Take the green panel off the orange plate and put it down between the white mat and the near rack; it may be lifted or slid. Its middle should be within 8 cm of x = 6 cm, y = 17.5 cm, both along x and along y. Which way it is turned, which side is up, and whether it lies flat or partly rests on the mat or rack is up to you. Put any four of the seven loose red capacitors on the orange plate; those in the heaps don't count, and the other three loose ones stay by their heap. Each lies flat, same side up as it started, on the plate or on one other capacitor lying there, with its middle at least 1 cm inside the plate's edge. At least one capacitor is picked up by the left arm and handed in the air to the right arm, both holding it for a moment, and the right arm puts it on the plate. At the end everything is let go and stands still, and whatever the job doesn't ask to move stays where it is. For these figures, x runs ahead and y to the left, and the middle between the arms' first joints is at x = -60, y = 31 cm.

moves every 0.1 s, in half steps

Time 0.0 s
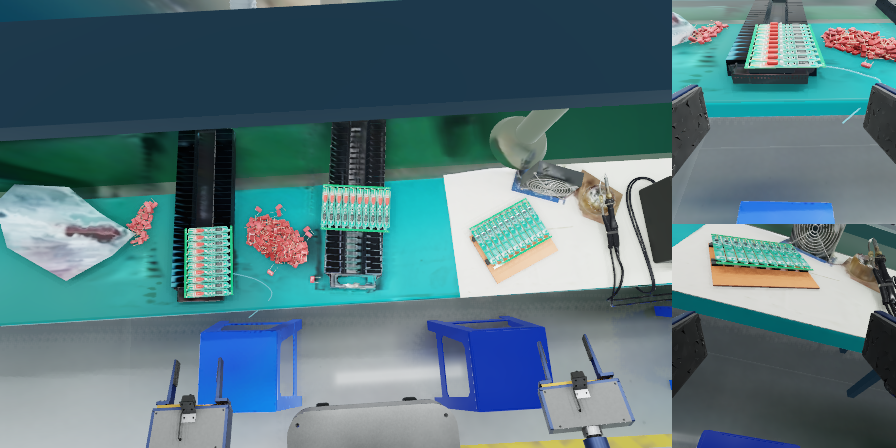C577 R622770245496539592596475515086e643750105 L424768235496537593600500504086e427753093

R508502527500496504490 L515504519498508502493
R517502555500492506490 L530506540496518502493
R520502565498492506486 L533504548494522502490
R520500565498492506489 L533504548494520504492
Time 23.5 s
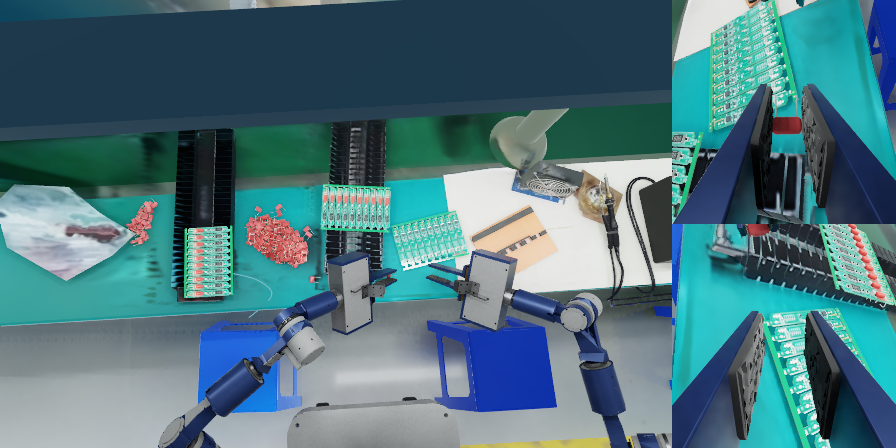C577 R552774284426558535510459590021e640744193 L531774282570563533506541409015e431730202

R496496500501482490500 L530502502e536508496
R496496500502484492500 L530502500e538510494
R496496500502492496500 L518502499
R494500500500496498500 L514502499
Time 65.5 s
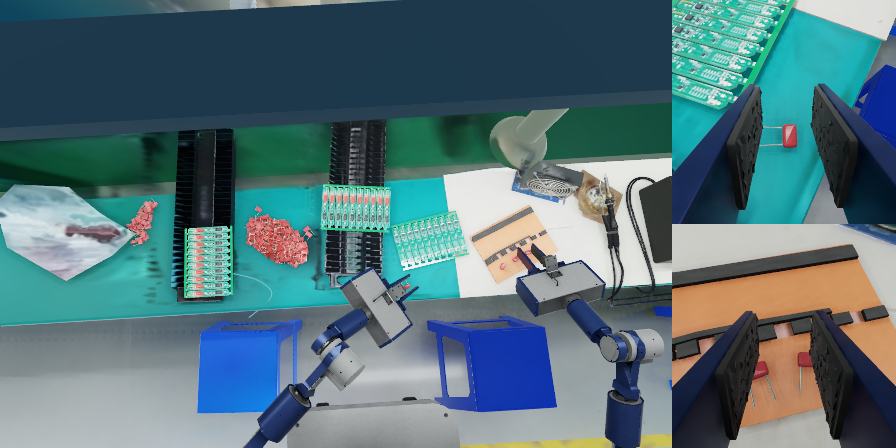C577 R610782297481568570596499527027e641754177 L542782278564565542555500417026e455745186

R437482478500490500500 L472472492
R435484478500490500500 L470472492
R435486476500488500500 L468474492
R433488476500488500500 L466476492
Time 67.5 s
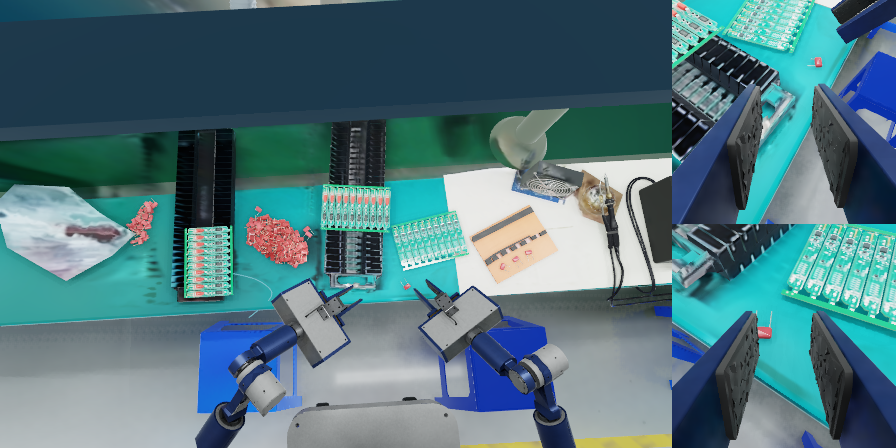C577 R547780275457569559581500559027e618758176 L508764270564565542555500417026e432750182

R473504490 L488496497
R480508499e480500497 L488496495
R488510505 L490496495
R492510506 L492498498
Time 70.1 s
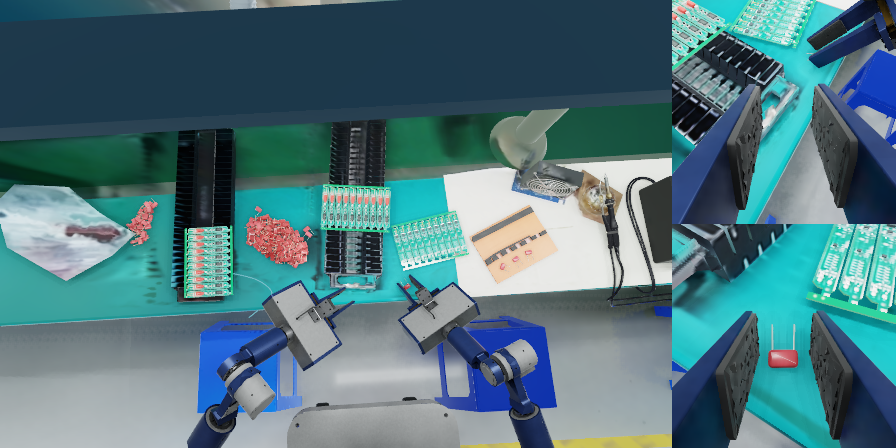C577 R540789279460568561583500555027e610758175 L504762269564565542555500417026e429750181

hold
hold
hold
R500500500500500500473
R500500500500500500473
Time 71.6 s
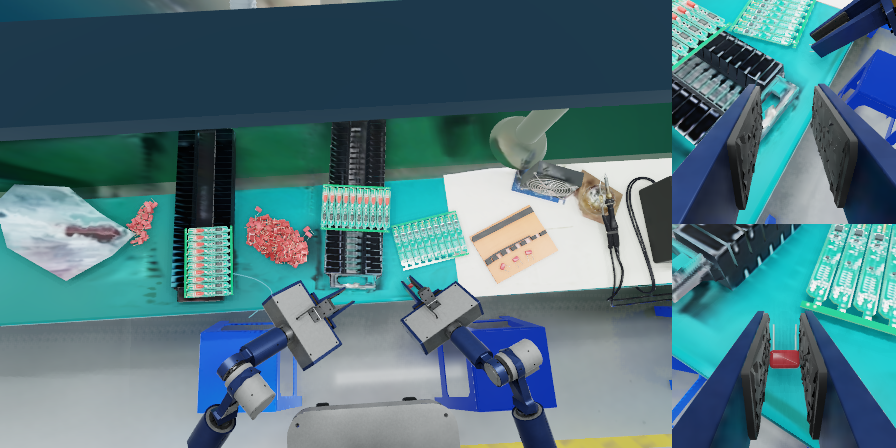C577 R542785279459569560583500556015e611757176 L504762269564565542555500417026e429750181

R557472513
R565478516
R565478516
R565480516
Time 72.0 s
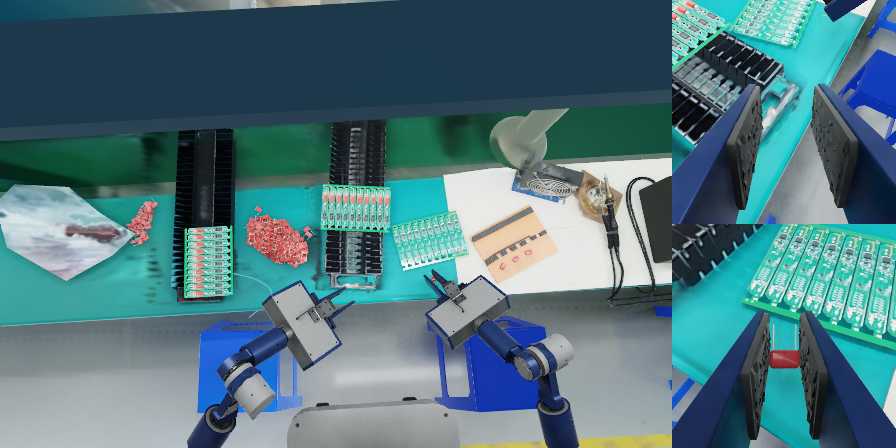C577 R555780282460569560583500555015e620757179 L504762269564565542555500417026e429750181

R565482516
R567486516
R569490516
R569496516
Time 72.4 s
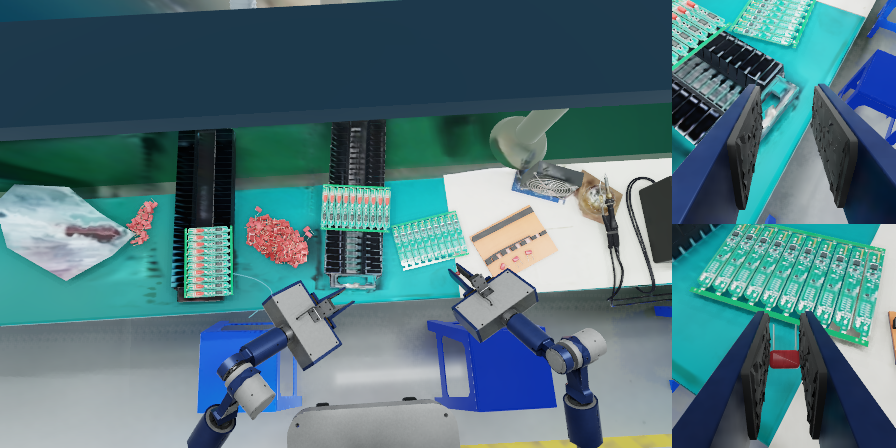C577 R569778285460569561583500556015e629755181 L504762269564565542555500417026e429750181

R567500514
R567500514
R569500516
R569500516
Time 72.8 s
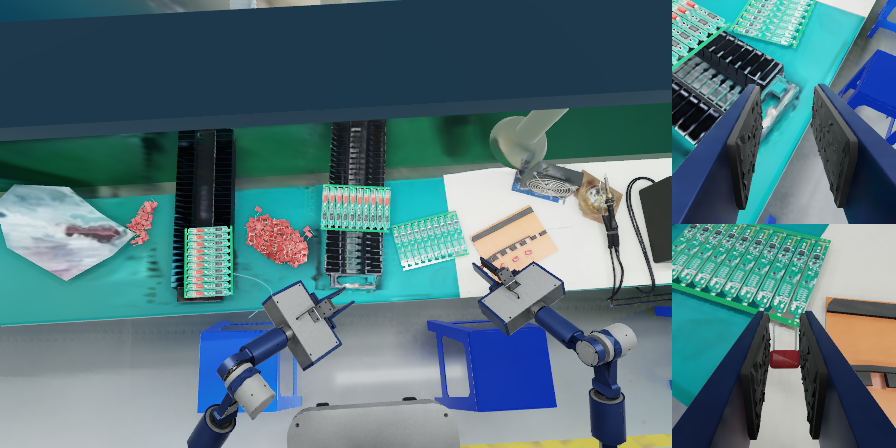C577 R583777289460569561583500556015e638753181 L504762269564565542555500417026e429750181

R569500516e530494498
R567500516e528492498
R567500516
R569502516
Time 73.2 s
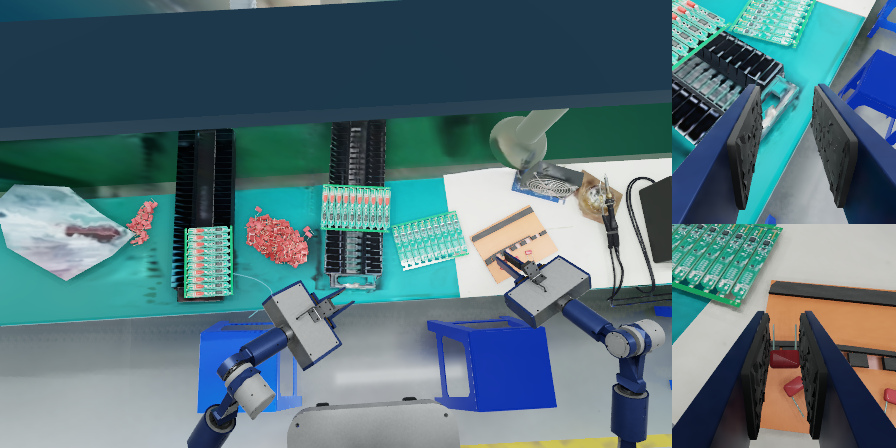C577 R597777292460569561583500556015e645751181 L504762269564565542555500417026e429750181

R569504516
R567504514
R567506514
R567508516
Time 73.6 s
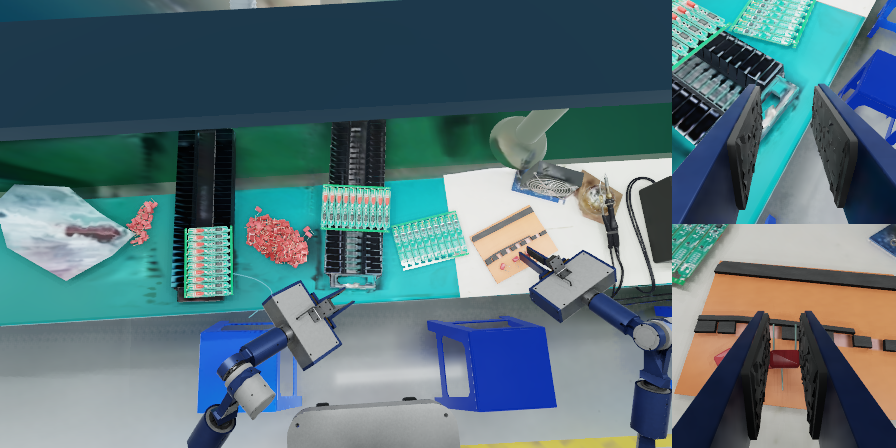C577 R611779295460569560583500556015e651748181 L504762269564565542555500417026e429750181

R567508516
R540504508
R534504508
R537508510
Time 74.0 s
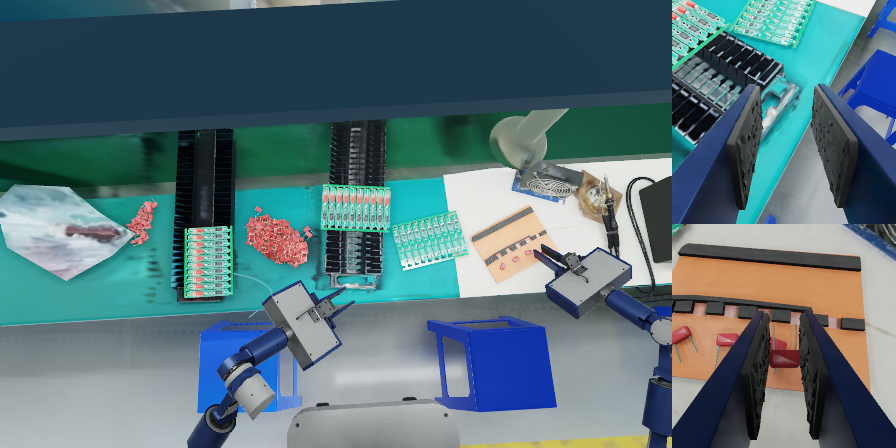C577 R620781297459569560583500556015e654747181 L504762269564565542555500417026e429750181

R537508510
R522502507
R508510508
R499516510
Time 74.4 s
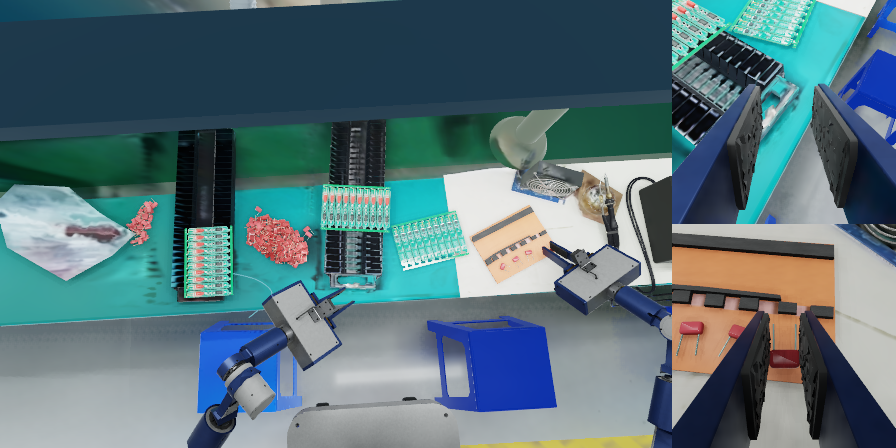C577 R625782299460569560583500555015e655746183 L504762269564565542555500417026e429750181

R499516510
R498512508
R498510508
R498506504
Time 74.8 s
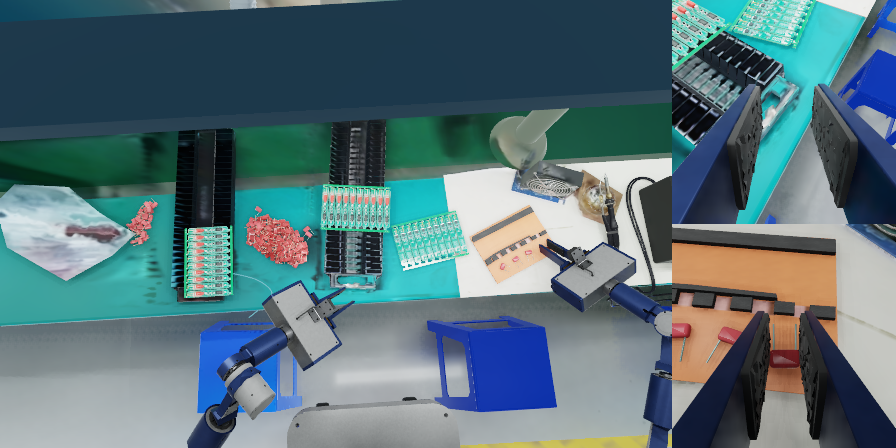C577 R625785301460569560583500555015e654746184 L504762269564565542555500417026e429750181

R500506504
R498508504
R496508506
R498506506
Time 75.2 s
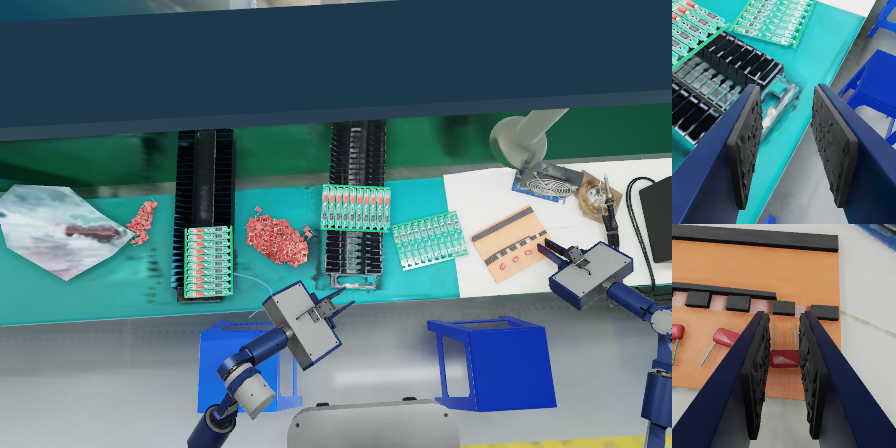C577 R624786302460569560583500555015e653746184 L504762269564565542555500417026e429750181

R500502502
R500500500
hold
hold
R500500500500500500514
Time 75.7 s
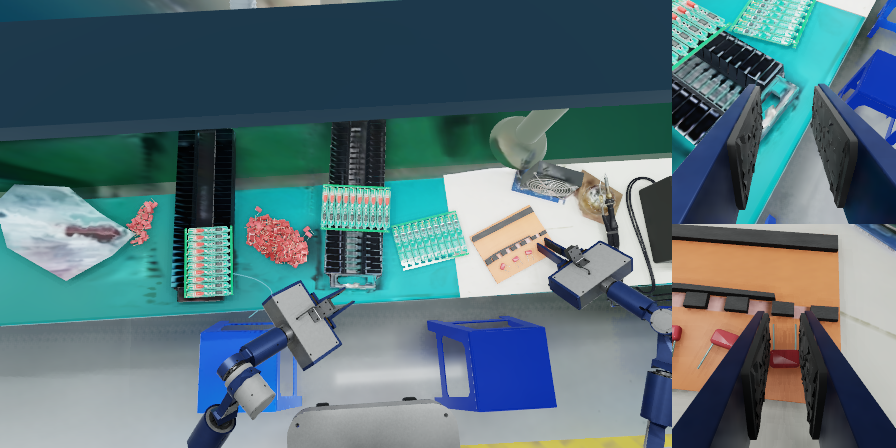C577 R624787302460569560583500555017e653746184 L504762269564565542555500417026e429750181

R500500500500500500513
R500500500500500500506
hold
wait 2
R504478492
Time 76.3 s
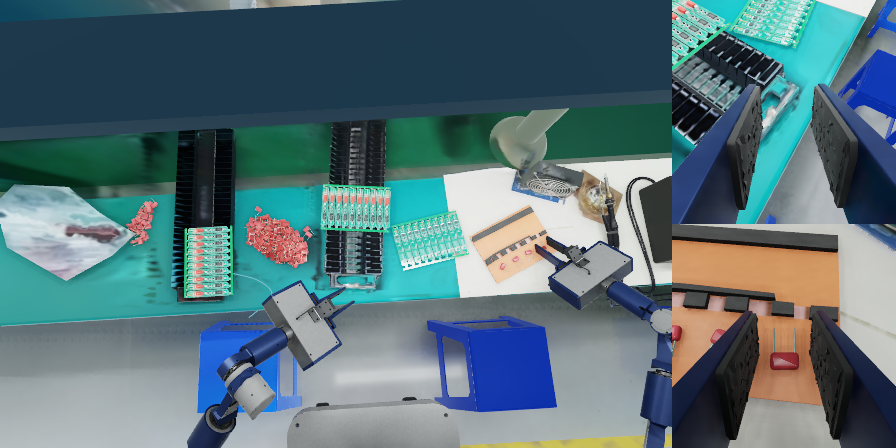C577 R624786301460569560583500556027e653746184 L504762269564565542555500417026e429750181

R511456483
R517448475
R520450471
R522454469
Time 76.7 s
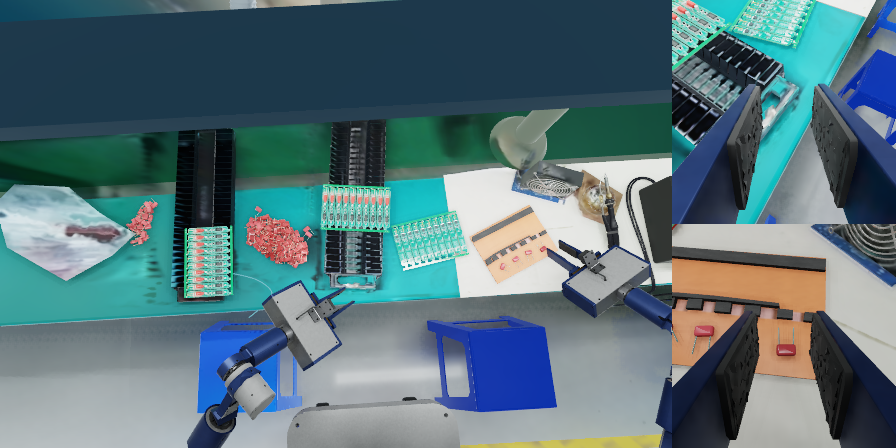C577 R627775297460568561583500556027e658744182 L504762269564565542555500417026e429750181

R522454471
R513474483
R504492496
hold
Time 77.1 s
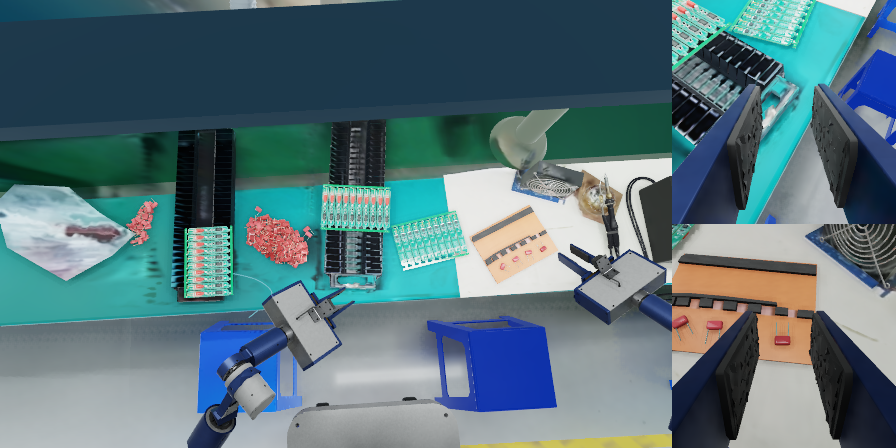C577 R630770294460568561583499555027e661743180 L504762269564565542555500417026e429750181

hold
hold
hold
hold
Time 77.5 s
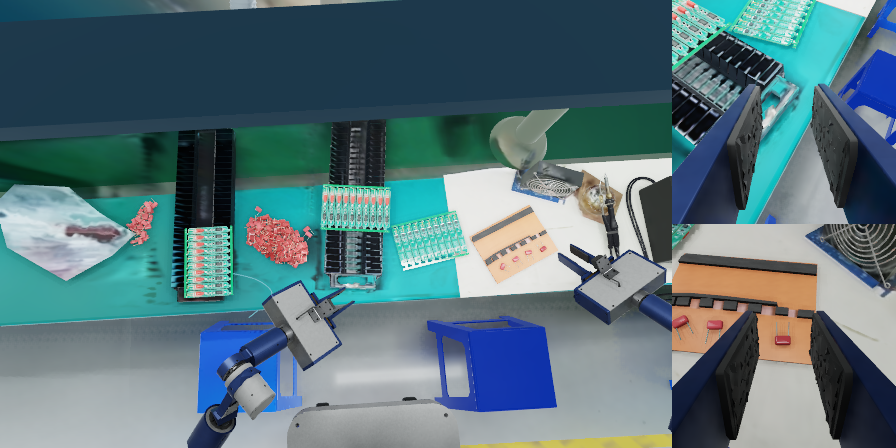C577 R630770294460568561583499555027e661743180 L504762269564565542555500417026e429750181

hold
hold
hold
hold
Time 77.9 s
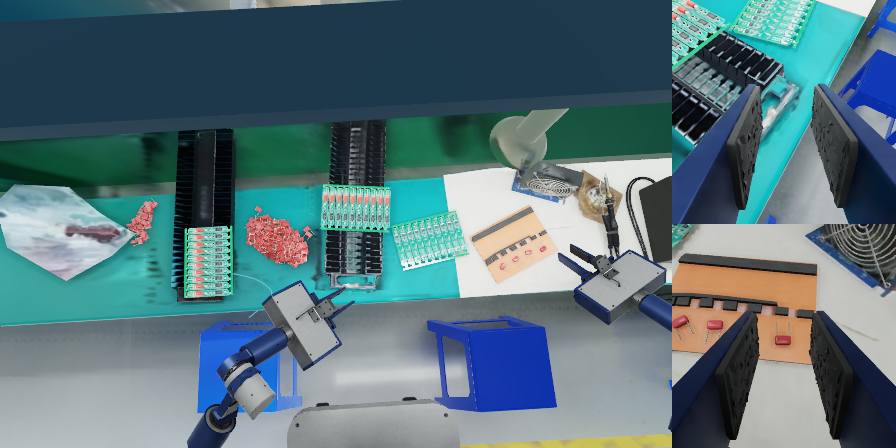C577 R630770294460568561583499555027e661743180 L504762269564565542555500417026e429750181

hold
hold
hold
hold
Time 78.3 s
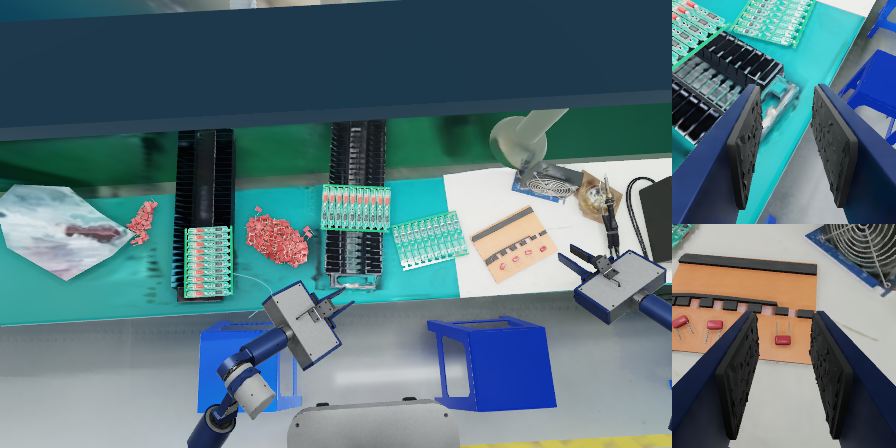C577 R630770294460568561583499555027e661743180 L504762269564565542555500417026e429750181

done
